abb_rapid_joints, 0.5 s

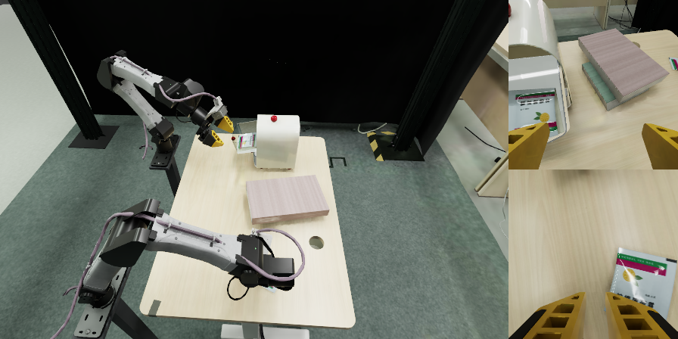R joints 2 125 96 -59 -30 -75, 417 -210 56, 0 51 -86, 98 -19 -11, 16. L joints -22 51 35 -16 -2 -6, 291 203 196, 81 -27 -53, -28 -96 6, 80. Camera 444 -575 836, -5 69 -72, 100 6 0
T_ROB_R: MoveAbsJ [1.9,125.3,95.6,-59.2,-30.3,-74.9], vmax, fine, tool0;
T_ROB_R: g_MoveTo 15.6;
T_ROB_L: MoveAbsJ [-21.7,50.8,34.8,-16.0,-2.2,-6.2], vmax, fine, tool0;
T_ROB_L: g_MoveTo 79.9;

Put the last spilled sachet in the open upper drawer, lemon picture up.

T_ROB_R: g_MoveTo 10.2;
T_ROB_L: g_MoveTo 79.6;
